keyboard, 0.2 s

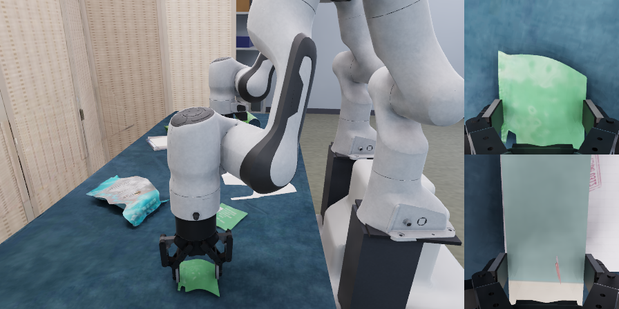R -32 423 1054, 1 100 -1, 21 -1 -98, 64. L -69 456 492, -2 100 2, 99 2 13, 67. Camera 469, 0 38 93, 100 0 0

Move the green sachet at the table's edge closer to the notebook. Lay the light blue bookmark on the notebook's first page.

R> d13 f5 s12 x13 L> x16
